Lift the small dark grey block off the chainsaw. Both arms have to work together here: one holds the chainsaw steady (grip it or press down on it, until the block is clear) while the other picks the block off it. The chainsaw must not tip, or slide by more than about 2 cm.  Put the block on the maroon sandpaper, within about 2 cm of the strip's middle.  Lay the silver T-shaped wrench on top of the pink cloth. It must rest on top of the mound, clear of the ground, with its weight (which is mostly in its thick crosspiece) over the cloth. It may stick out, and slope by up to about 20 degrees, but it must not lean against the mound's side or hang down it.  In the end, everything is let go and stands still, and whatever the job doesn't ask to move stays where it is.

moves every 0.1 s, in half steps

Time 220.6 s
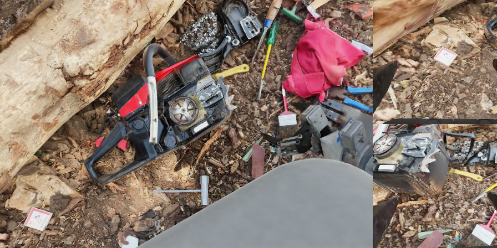C570 R548744343442558557572503570102e638651240 L407745263482558579598500522102e460658134

R493498501498502499460 L520496528499502497460
R488496501495506497460 L539490557499502497460
R477490502492510498460 L558478591502504496463
R472486502492510498460 L568476603503506495483
R467484504492510498465 L571474609503506495494
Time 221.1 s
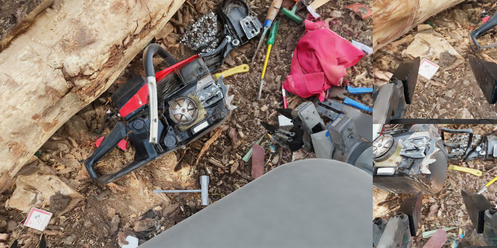C570 R545743343448564557577505564041e637653239 L419743279486560578598497520056e458667140

R465484503490512497478 L569476608503506495500
R463484502490512497491 L573474610504506493500
R462486504490512497500 L569474608503506495500
R462490504490512497500 L571474609503506495500
R462490504489512499500 L570474606503504495500
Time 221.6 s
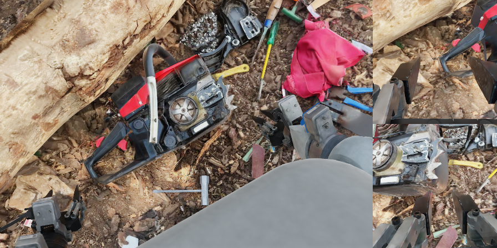C570 R538742344458572556584507554026e632663240 L436739304492561579598492516055e456684157

R462492504489512499500e485538530 L570474606501504494500e485562589
R463492506490512497500e488536543 L570478606501506494500e480558595
R462498504491510496500 L568480605500508496500
R462498504490512497500 L570482602501506494500
R462502504489512499500e467548535 L569480603501506494500
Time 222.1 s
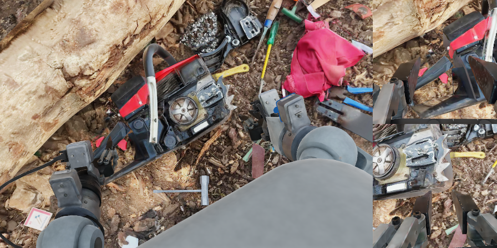C570 R531743344467579552590509542026e625674245 L453734330499562579598485513055e451697181

R463502506490512497500e476538553 L570484602500506496500e416514621
R466506506491510496500 L565488603498508499500
R465508503490512497500 L565492603499508497500
R468510502490512497500e473530558 L560500608500506496500
R469510505491510496500e473528558 L555512605500504496500e500502618
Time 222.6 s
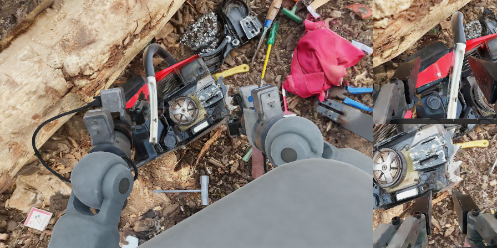C570 R524745345476585548595510530026e618683257 L470732356506562578598481508055e442701209

R475508505493506496500 L542520595497504496500e491492605
R478506505494506499500 L533522583
R490504502e492506525 L516514548
R495502502e505496525 L506508514e492494516
L497504501e486496502
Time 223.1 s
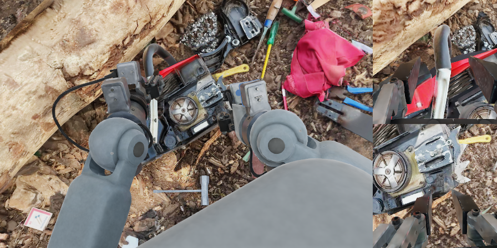C570 R520746346479586545596510527026e615686264 L476735369508563578598480507055e442699225

hold
hold
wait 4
R496516509 L503522521
R493532519 L506546546
R491536518e507490548 L508552551e484482555
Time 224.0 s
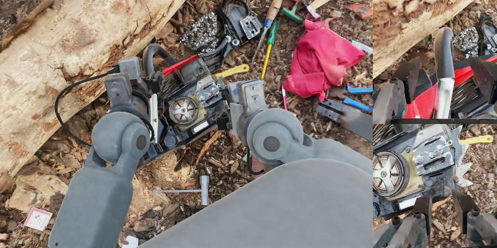C570 R519750348479586546596510526026e614687266 L477740375508562578598479507055e441698230

R492530516e514484558 L506548546e477476556
R496524513 L497528528
R493524510 L501516512
R495514506e505490529 L506504505501502498460e484490510
R497504501e507490526 L505500503501502498460e482490509
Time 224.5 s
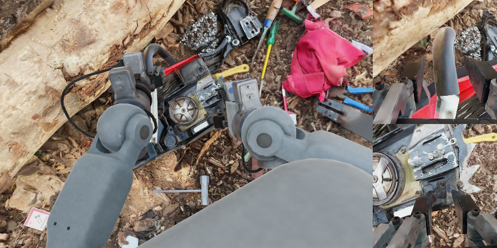C570 R518755351479587545596510526026e616685274 L477746380508562578598479507035e438695237

L497500501499500502460
L500500500500500500475
L503498499500500500478
L503498499500500500478
L503500499500500500478
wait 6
R499504502
R499506502
R498508504e509484536
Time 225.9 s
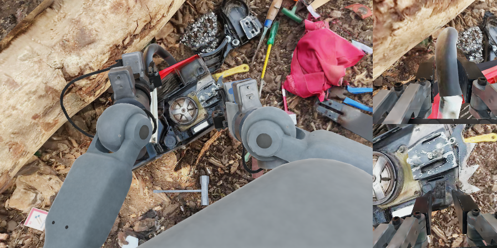C570 R518756350479587545596510526026e616684276 L476746380507563578598480507023e437695237

R497508505e513478546
R500506509
R498506504
R498506504
R500500500
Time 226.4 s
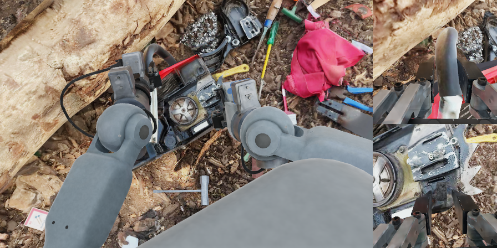C570 R518756351479587545596509527026e618681281 L476746380507562578598480507023e437695237

hold
R500498500
hold
R502498501500500500475
R502498501500500500475
R502498501500500500485
R501500503500500500490e504492515
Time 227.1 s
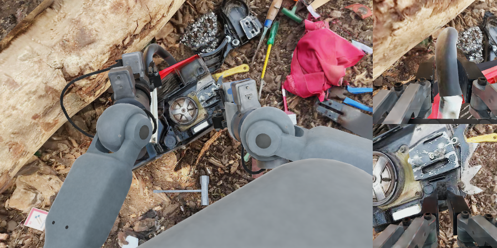C570 R518756351479587545596510527012e618681281 L476746380507562578598480507023e437695237

R501500503500500500490e504492515
R501498503500500500490
hold
hold
hold
R504472496
